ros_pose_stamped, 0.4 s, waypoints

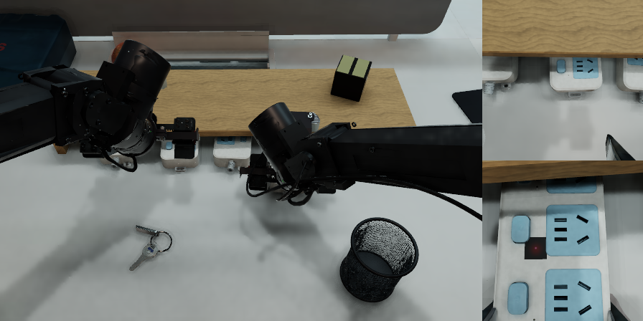R 402 -89 27, 56 -5 -83, -7 -100 1, 70. L 392 143 125, 55 1 -83, 0 -100 -1, 87. Camera -37 0 607, 64 0 -77, -1 -100 0
right_pose: {position: {x: 0.4025, y: -0.0893, z: 0.0266}, orientation: {x: 0.955, y: -0.034, z: 0.293, w: 0.016}}
right_gripper: {position: 0.0696}
left_pose: {position: {x: 0.3920, y: 0.1427, z: 0.1250}, orientation: {x: -0.957, y: 0.003, z: -0.289, w: 0.006}}
left_gripper: {position: 0.0874}

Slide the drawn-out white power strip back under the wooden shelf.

right_pose: {position: {x: 0.4206, y: -0.0892, z: 0.0317}, orientation: {x: 0.956, y: -0.029, z: 0.293, w: 0.014}}
right_gripper: {position: 0.0622}
left_pose: {position: {x: 0.3919, y: 0.1427, z: 0.1248}, orientation: {x: -0.957, y: 0.003, z: -0.289, w: 0.006}}
left_gripper: {position: 0.0876}
